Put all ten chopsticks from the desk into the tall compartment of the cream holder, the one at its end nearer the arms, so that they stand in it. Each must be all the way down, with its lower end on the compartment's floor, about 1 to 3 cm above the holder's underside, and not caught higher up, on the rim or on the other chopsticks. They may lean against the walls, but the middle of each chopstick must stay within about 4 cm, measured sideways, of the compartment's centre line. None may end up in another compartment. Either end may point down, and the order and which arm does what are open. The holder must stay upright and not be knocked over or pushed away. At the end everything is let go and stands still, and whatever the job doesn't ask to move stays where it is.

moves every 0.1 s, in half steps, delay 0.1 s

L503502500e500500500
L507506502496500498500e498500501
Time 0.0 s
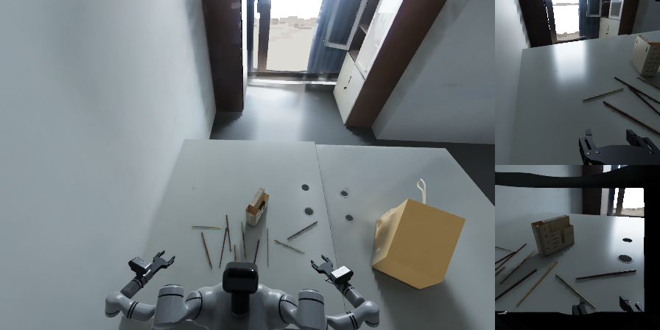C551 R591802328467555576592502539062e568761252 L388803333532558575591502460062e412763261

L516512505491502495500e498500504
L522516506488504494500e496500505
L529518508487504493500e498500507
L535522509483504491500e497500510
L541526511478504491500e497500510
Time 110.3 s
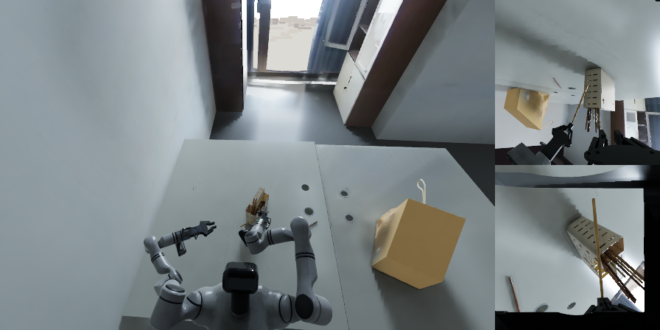C551 R521776388524564573436454562004e548702329 L451784368586528544453507588019e413758292

R463378556516468458497e454424493
R463380546515470461497e459428486
R463382541515474463497e462434484
R464388532513480465497e464442480
R464396525514482469497e466448478
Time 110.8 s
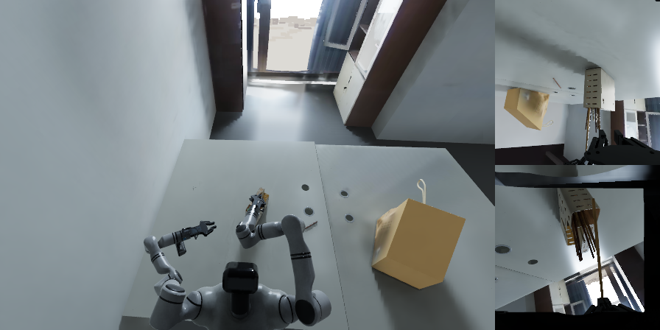C551 R512749399524547585411476539004e539686327 L451784368586528544453507588019e413758292

R468406517512484473497e473452478
R471416512512488476497e477458480
R476428508511490481497e480466480
R481444505506492485497e487474483
R487456503504496489497e490480487
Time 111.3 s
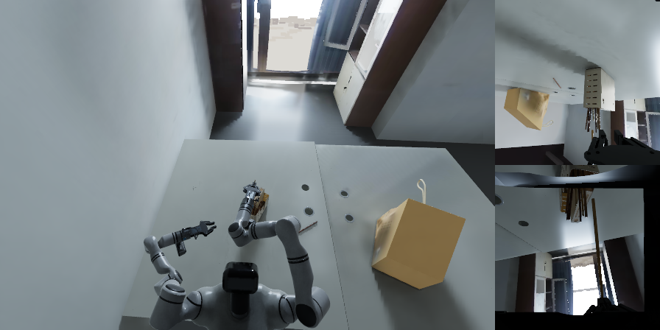C551 R504726402522533592403496525004e532675322 L451784368586528544453507588019e413758292

R491474502504498495497e492490493
R498490501e498496497
R502498503
R501498502
hold
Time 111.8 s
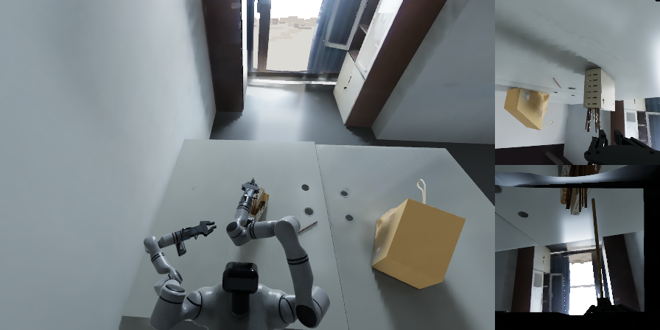C551 R503723402522531593403497524004e531675321 L451784368586528544453507588019e413758292

hold
R503530500
R504560502
R504570499
R503566500e506568528
R504570502e510580530
R508572501
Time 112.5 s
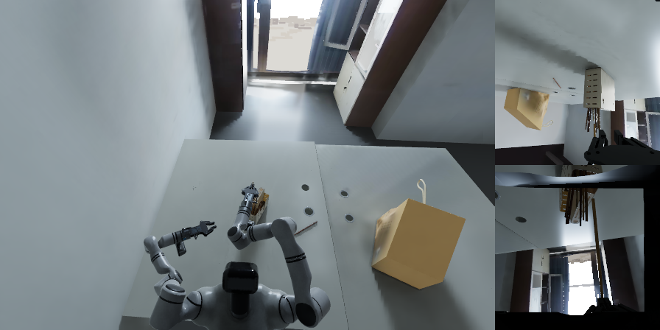C551 R504738403522530593403497523004e530685324 L451784368586528544453507588019e413758292

R506570501
R504570502
R503568500e509574511
R494568495e508582507
R494574489
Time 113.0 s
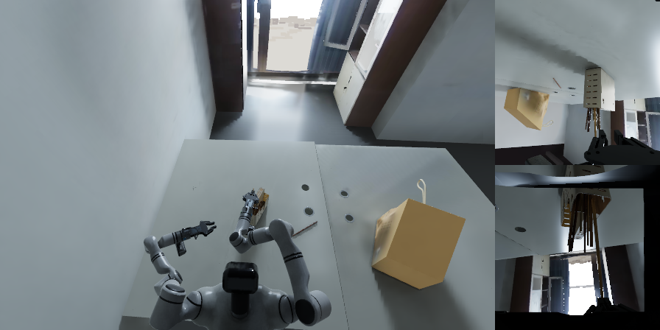C551 R504754404522530593403497524004e530701327 L451784368586528544453507588019e413758292

R490558487
R495556494
R500566500e501568492
R499556496e505560491
R500560493
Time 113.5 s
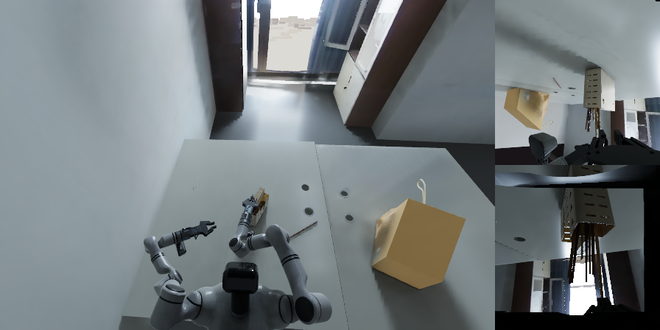C551 R503769402522531593403498524004e529715325 L451784368586528544453507588019e413758292

R499566498
R498558494
R496540495
R498534501
R499532498
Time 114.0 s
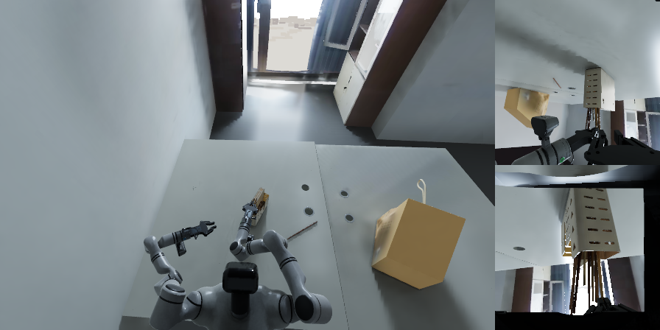C551 R503780403522530593403498524004e527723323 L451784368586528544453507588019e413758292

R498524497
R499512496501500502514
R499506496501500502508
R499494488500500500505
R498484484
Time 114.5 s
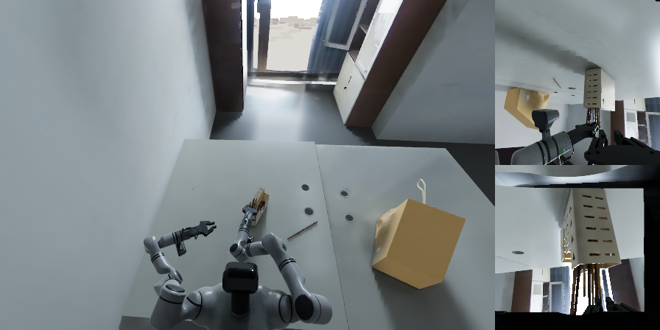C551 R503784401521531593403497523012e526725321 L451784368586528544453507588019e413758292

R495468471500500500508
R492456460500500500508
R496470475502502499506
R502486496
hold
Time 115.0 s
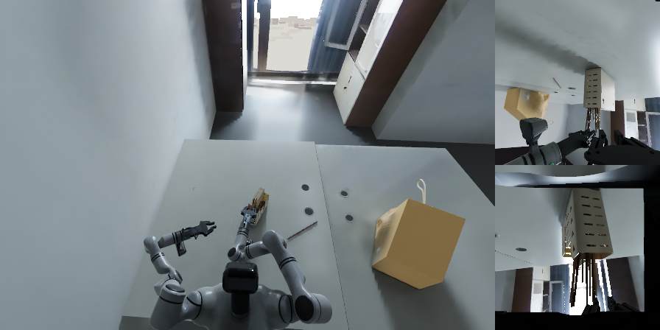C551 R501777395522531593403497524019e526722323 L451784368586528544453507588019e413758292

hold
hold
R502502499500502503500e503500500
R506508498499506511500e506504501
R513518497497512522500e511508501
R522526499496518531500e516512501
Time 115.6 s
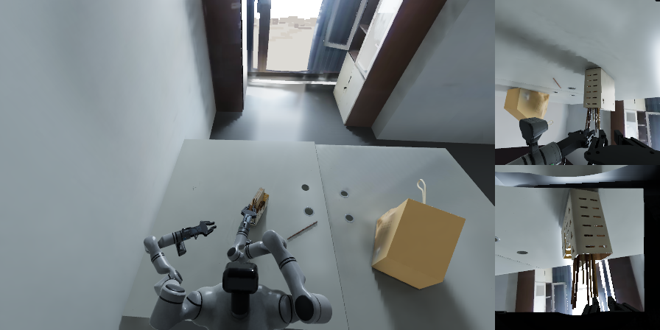C551 R502779394523533591405490528020e527723323 L451784368586528544453507588019e413758292

R529532498496526541500e520516500
R535538496497532548500e523520500
R539542495496538551500e526522498
R545548493497544555500e528524496
R550552489499550561500e532526496
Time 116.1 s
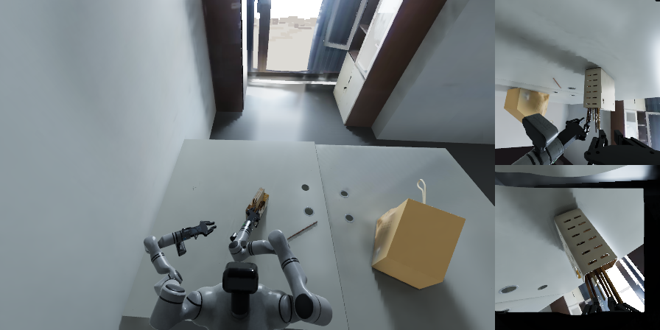C551 R510787393531547583427456553020e532727322 L451784368586528544453507588019e413758292

R555558486499556561500e534530494
R560558486500560563500e534530492
R560562479502564562500e535530490
R566560477504570558500e533530487
R568562473504574555500e532532486
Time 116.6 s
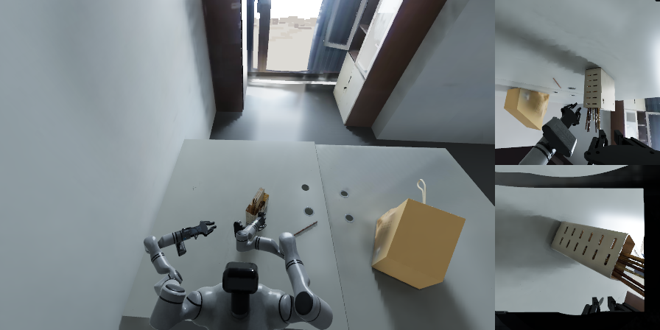C551 R526803389540569561508431572020e540735320 L451784368586528544453507588019e413758292

R564564468505574552500e532530483
R564562466505574549500e534530482
R565558463506574544500e533528480
R565554463506572538500e530526480
R558552461506568534500e525524481
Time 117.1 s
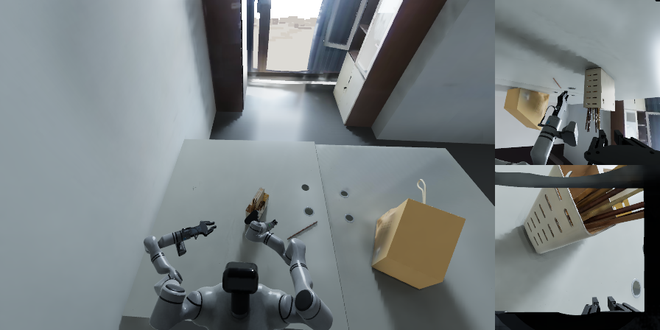C551 R540817380540583539572445542020e547741316 L451784368586528544453507588019e413758292

R554548461505564526500e524520482
R548542463504558522500e518516484
R538536468503548518500e518516484
R535528473503538513500e515512486
R525520481503528510500e511510489
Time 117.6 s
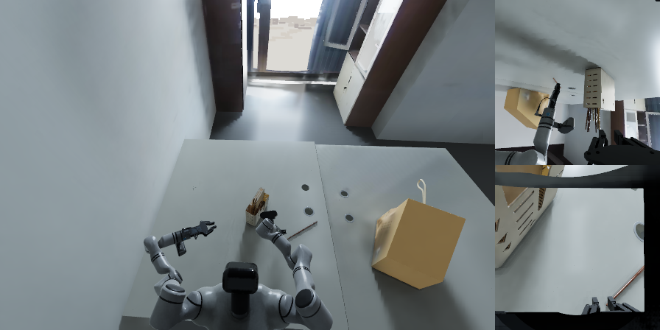C551 R551828371537590522593463496020e552746312 L451784368586528544453507588019e413758292

R515512491502518506500e508506494
R508504497501506502500e502500499
hold
hold
R504502499
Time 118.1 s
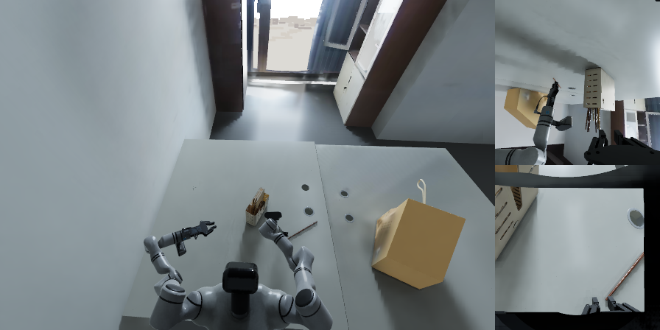C551 R553830369536591520593467486020e553747311 L451784368586528544453507588019e413758292

R504502499
hold
hold
R504502502502512506500e501498502
R516504505509542515500e504500499
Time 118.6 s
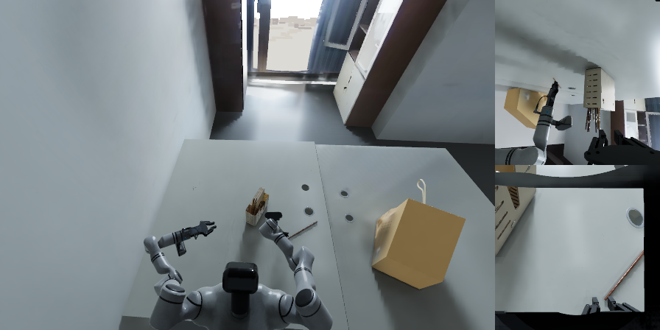C551 R554830369535592519593467484020e554747310 L451784368586528544453507588019e413758292

R535508506515574526500e510502497
R545514503517592532500e516502495
R549516498517596532500e520504493
R539514495514582527500e517504492
R528512494508552517500e509502495
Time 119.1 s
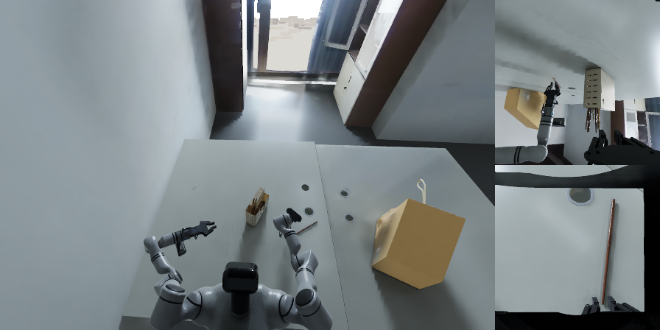C551 R563833369520597511556498417020e556747310 L451784368586528544453507588019e413758292

R512506499502520506500e502500499
hold
R498498504
R500498503
hold
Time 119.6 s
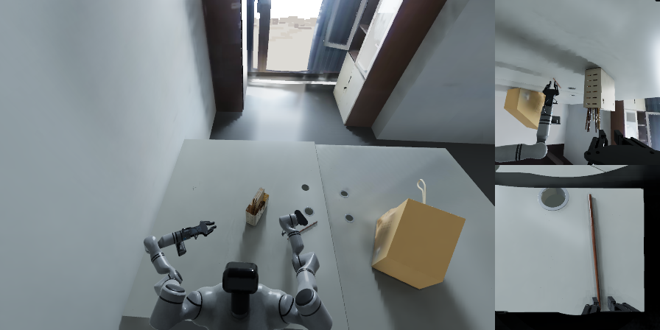C551 R565834369518598510548500412020e557747309 L451784368586528544453507588019e413758292

hold
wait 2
R512514506
R523528513
R515522513
R502510509
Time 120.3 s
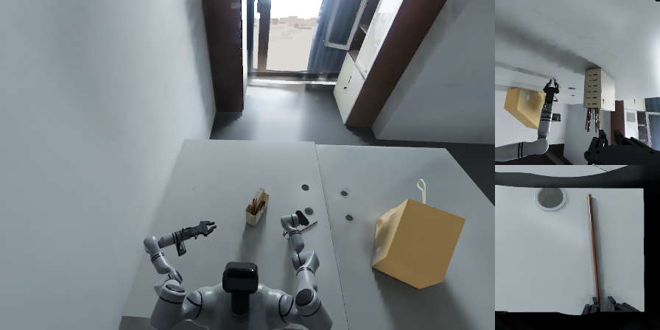C551 R568839370519598509548499412020e558746311 L451784368586528544453507588019e413758292

R496508505501498502491e515490506
R497508502500500500491e518488507
R502504503500502500491
R500506503
R498504501501500502491
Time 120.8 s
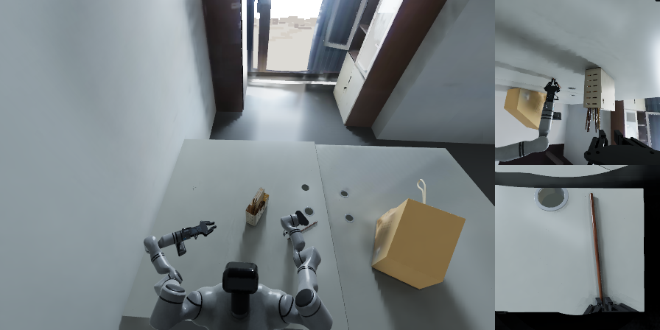C551 R568840370519598509548499412008e559744312 L451784368586528544453507588019e413758292

R496502501501500502494
R499474498
R499444498
R506462498e528494496
R506492495e517494499
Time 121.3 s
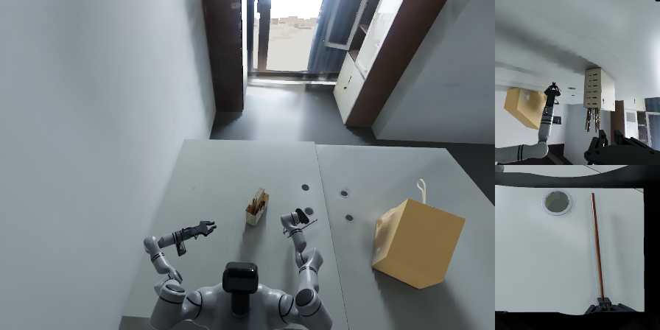C551 R567833371518598510549500413004e561744312 L451784368586528544453507588019e413758292

R502502496
hold
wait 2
R500498503500498500497e502502499
R498492507502492499497e501498502
R493484518502484496497e501496504
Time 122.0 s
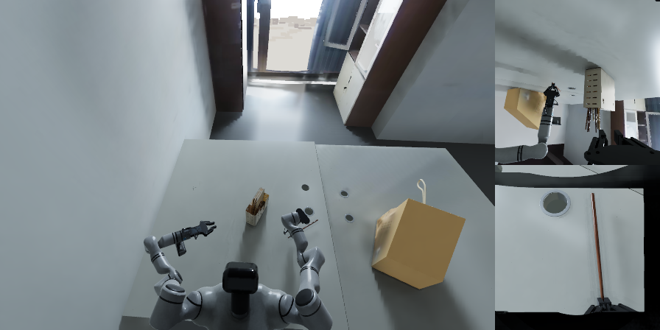C551 R567833371518598510550500413004e563743312 L451784368586528544453507588019e413758292

R491476525502476493497e497490510
R484464535504468492497e494488512
R479458541503462490497e492484516
R477450545502458486497e490478520
R471442550503452485497e490476520
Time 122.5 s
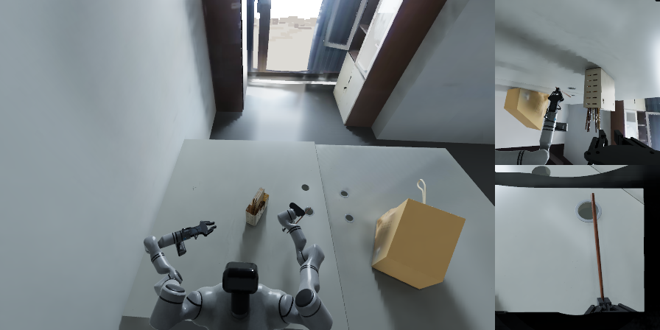C551 R563824380522596519574496433004e562740315 L451784368586528544453507588019e413758292

R465436552504444482497e492476519
R462432552503440478497e490474520
R457426553503438475497e489470521
R452420552504436472497e487468523
R451418548502434470497e486466521
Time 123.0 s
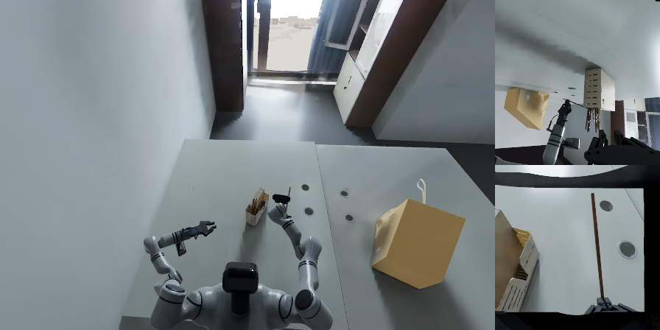C551 R554808392526591533596481478004e559734320 L451784368586528544453507588019e413758292

R446416544502432466497e484464522
R445414540501430462497e483460521
R440412536501430459497e480460520
R443412531501432456497e482458519
R441412525501432452497e481458517
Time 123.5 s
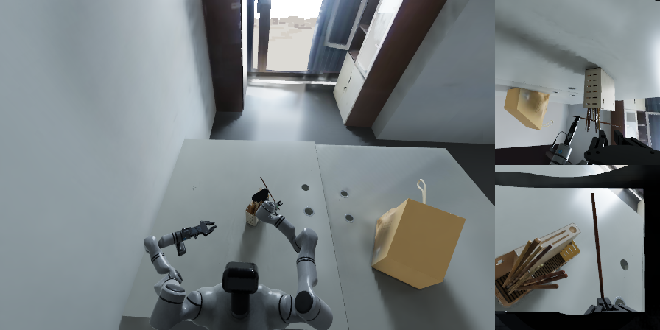C551 R540787402528581552577449538004e555724325 L451784368586528544453507588019e413758292

R445414520501434449497e479456516
R444416515501436446497e480456513
R447418510500438444497e479456511
R446418506502440443497e477456510
R451422502502446440497e478456507
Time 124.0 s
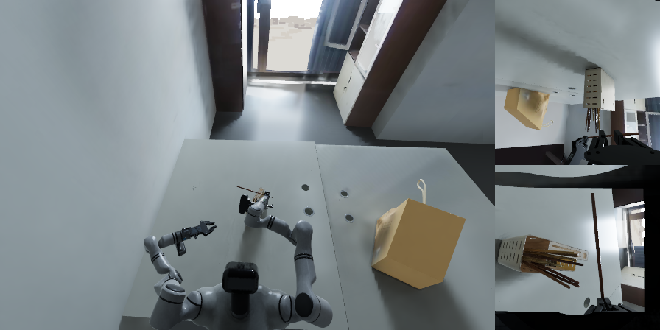C551 R525766406528567569509426567004e550714328 L451784368586528544453507588019e413758292

R456426499502450440497e476456505
R456430496502452443497e480458503
R464434495502456443497e481460502
R467436493502460443497e480460500
R470440490503464445497e479462499
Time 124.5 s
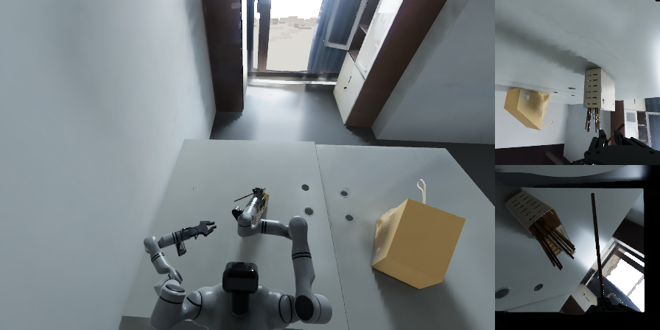C551 R514749405526551582441441555004e544703329 L451784368586528544453507588019e413758292

R473444491504468449497e480466497
R477450490503472452497e482468496
R480454490506478455497e482470496
R483460491504480459497e484474495
R484464492503482465497e489478496
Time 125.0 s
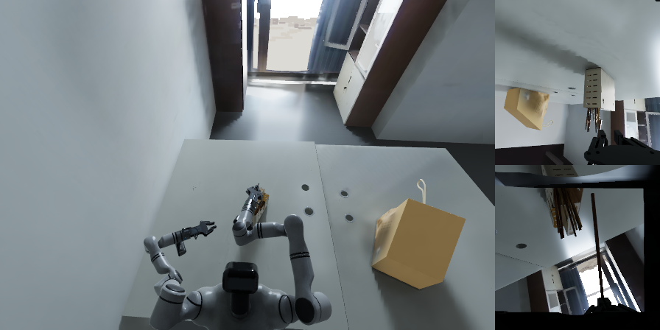C551 R507736402523537590408479532004e540695329 L451784368586528544453507588019e413758292

R491468495502488470497e490482497
R492476493502490476497e490484497
R494482495502492483497e495488496
R498488497503496490497e496494498
R499492498e497496500
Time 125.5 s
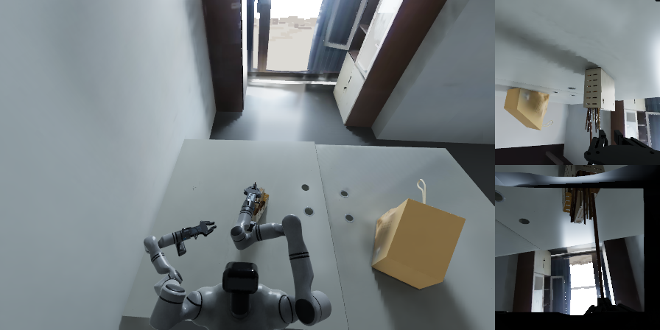C551 R506732401522531592403497524004e538692328 L451784368586528544453507588019e413758292

R498494501
R498496501
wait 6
R502524503
R503550508
R503570508
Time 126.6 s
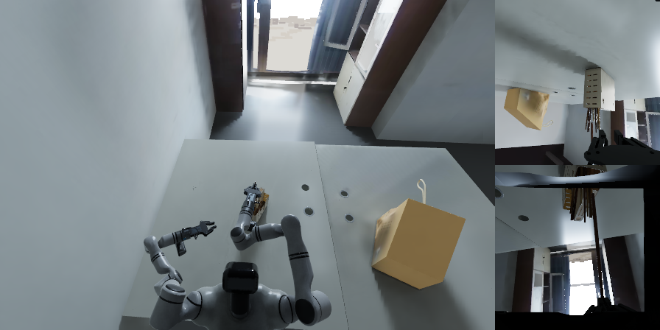C551 R506733402522530593403497524004e538693328 L451784368586528544453507588019e413758292

R502568506
R498572497
R494576489
R492574486
R495574491
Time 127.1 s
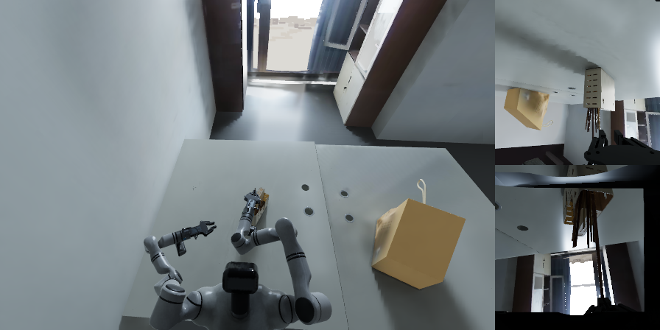C551 R506750402522530593403497524004e535704328 L451784368586528544453507588019e413758292

R498576497
R498572497
R499572496
R499576496
R498574494
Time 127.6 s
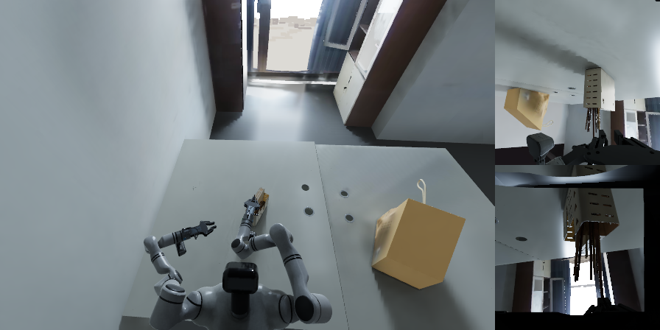C551 R506769402522530593403497524004e532716326 L451784368586528544453507588019e413758292

R496558495
R498546497
R500534497
R499528496
R499514496500500500514
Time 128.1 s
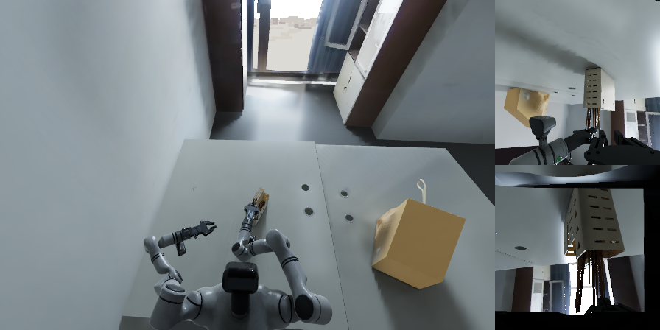C551 R506779401522530593403497524004e530723324 L451784368586528544453507588019e413758292

R499508496498500501508
R500496490
R501486484
R498464471499502498508
R492448460500502500508
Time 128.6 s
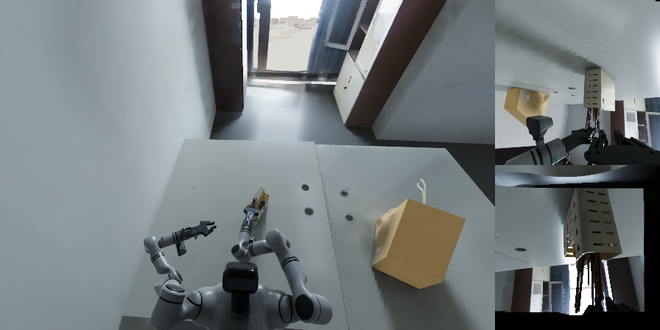C551 R504777397522531593403497523014e530722324 L451784368586528544453507588019e413758292

R490442457500500500505
R494444456
R499466476
R501490494
hold
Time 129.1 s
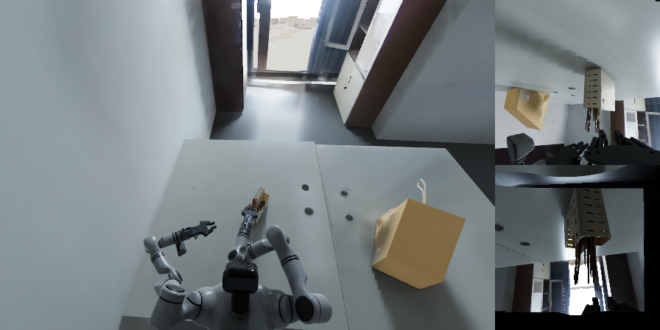C551 R502766390521531593403497523019e529716325 L451784368586528544453507588019e413758292

hold
hold
hold
hold
hold
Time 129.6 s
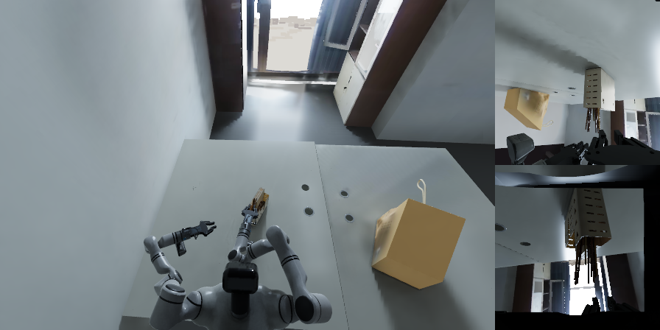C551 R503767389521531593403497523019e529716325 L451784368586528544453507588019e413758292

hold
hold
hold
hold
hold
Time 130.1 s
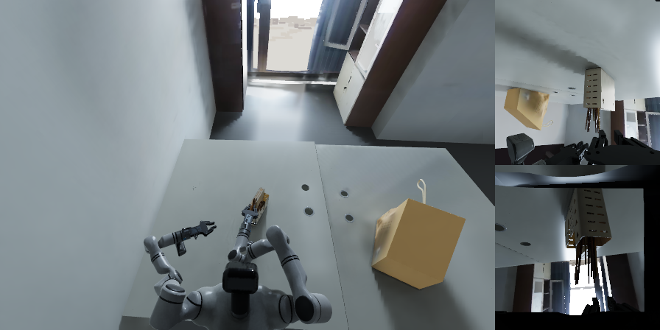C551 R503767389521531593403497523019e529716325 L451784368586528544453507588019e413758292

hold
hold
hold
hold
hold
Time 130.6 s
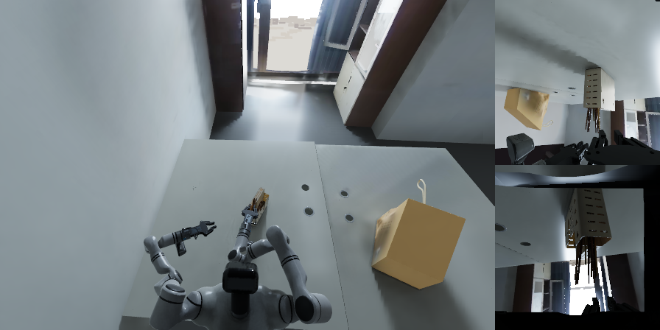C551 R503767389521531593403497523019e529716325 L451784368586528544453507588019e413758292

done
